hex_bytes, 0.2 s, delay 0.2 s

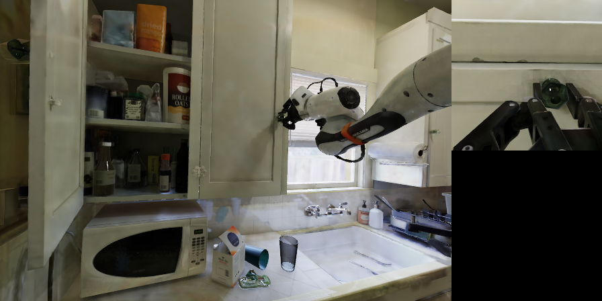R 255 -156 851, -29 0 96, 1 100 0, 32. Camera 743, 0 1 100, 100 -3 0

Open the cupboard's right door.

73C8025B77FE850800FFD
